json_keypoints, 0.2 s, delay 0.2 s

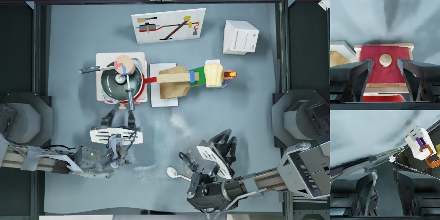R -46 -209 105, 73 -53 -43, 68 54 49, 26. L 29 130 64, 64 -1 -76, 3 100 1, 41. Camera 0 2 848, 5 -1 -100, -1 -100 1
{"right": {"points": [-133.3, -145.2, 156.2, -61.1, -221.3, 93.6, -30.0, -196.5, 116.1]}, "left": {"points": [-47.9, 131.1, 156.0, 30.3, 160.5, 64.6, 28.6, 99.4, 64.0]}}

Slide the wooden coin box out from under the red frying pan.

{"right": {"points": [-144.0, -116.0, 148.6, -102.9, -188.3, 59.1, -63.3, -175.2, 78.5]}, "left": {"points": [-47.4, 132.6, 154.5, 31.4, 161.3, 63.3, 29.3, 99.5, 62.9]}}
